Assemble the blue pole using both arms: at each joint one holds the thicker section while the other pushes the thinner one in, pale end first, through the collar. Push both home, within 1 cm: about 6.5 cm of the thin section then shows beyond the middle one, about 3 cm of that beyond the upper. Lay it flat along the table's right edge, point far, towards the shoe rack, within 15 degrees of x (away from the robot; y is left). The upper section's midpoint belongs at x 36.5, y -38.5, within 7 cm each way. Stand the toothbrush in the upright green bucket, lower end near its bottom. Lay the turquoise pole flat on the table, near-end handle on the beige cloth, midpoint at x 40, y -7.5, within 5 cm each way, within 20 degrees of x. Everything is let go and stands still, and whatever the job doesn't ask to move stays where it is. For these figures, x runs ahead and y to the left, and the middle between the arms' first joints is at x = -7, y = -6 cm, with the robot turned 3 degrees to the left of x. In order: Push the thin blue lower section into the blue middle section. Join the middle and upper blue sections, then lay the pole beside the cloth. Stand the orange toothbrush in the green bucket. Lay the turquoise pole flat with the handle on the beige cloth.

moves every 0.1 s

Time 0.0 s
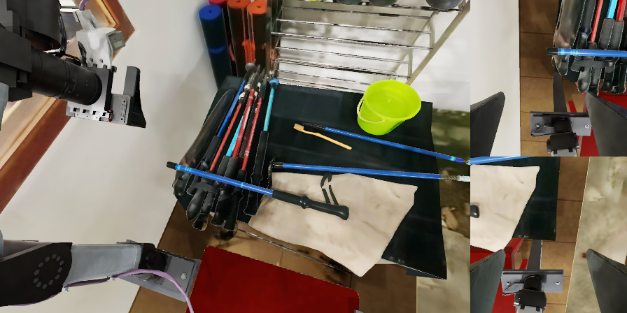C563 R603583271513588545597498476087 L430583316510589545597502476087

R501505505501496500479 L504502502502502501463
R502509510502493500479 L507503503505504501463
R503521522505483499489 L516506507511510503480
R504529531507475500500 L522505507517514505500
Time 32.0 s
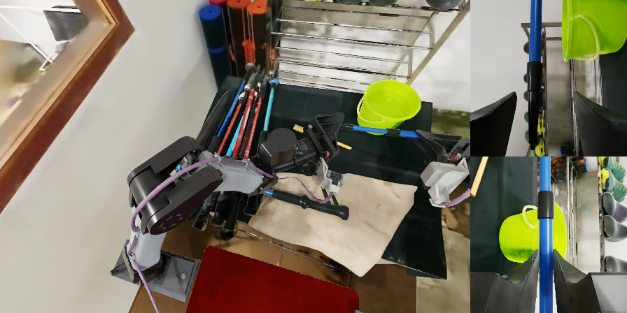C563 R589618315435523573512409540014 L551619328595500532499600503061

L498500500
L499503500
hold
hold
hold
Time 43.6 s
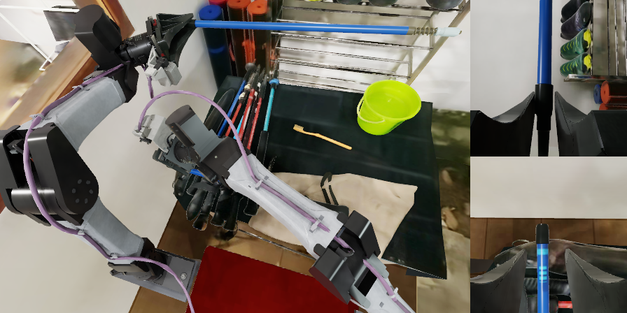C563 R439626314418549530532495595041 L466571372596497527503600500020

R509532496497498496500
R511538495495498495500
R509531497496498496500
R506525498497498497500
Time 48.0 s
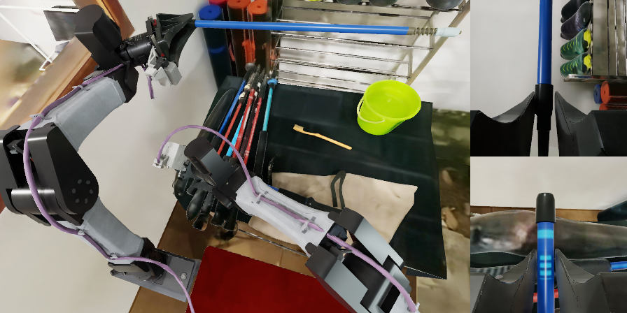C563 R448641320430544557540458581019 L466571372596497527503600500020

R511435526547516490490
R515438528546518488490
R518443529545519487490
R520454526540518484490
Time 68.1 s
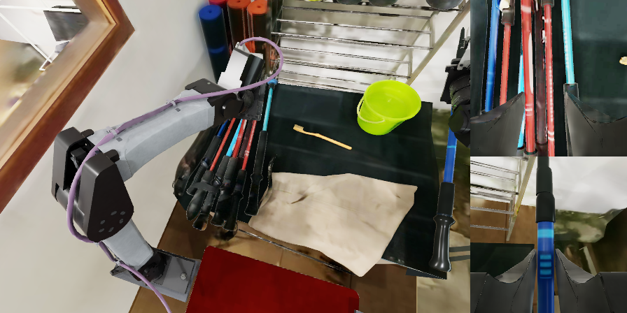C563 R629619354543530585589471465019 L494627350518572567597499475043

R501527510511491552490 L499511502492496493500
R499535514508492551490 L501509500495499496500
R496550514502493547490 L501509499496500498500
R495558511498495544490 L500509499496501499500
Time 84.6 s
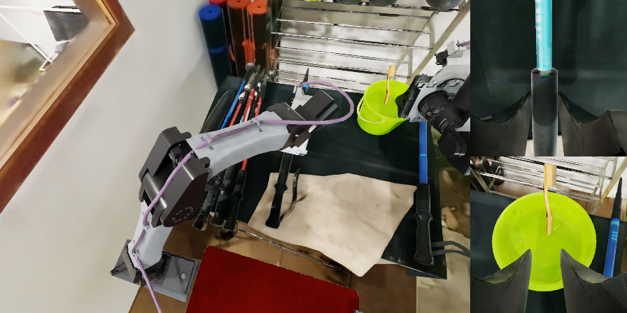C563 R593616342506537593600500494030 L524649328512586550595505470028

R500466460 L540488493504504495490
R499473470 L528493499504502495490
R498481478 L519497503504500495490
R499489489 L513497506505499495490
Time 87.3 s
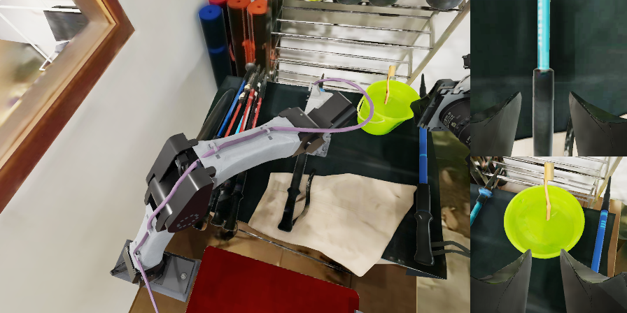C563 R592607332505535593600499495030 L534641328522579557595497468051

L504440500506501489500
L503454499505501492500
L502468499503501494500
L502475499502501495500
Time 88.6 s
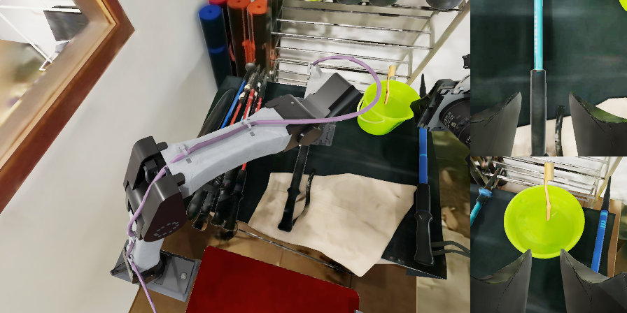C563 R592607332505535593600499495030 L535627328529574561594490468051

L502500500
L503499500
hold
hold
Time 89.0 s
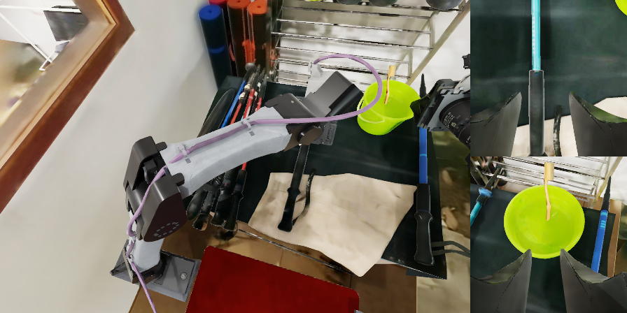C563 R592607332505535593600499495030 L535627328530573561594489467051

L500503500
L500504500
L500503500
L499503500
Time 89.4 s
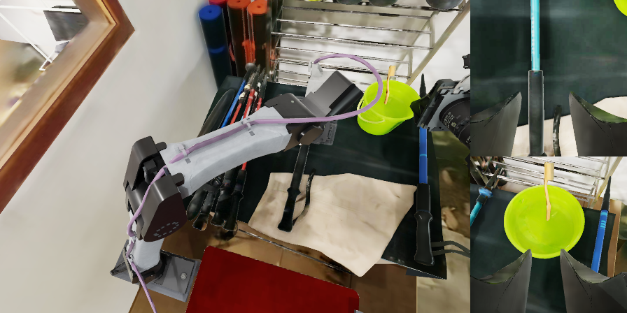C563 R592607332505535593600499495030 L535626328530573561594489467051

L499503500
L499503500
L499503500
L500503500
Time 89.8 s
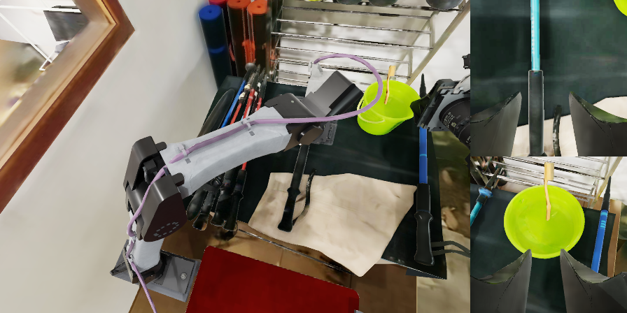C563 R592607332505535593600499495030 L535626328530573561594489467051

L499503500
L499503500
L499503500
L500503500
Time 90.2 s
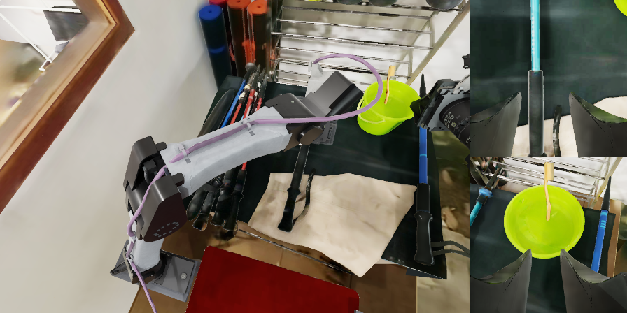C563 R592607332505535593600499495030 L535626328530573561594489467051

L499503500
L499503500
done
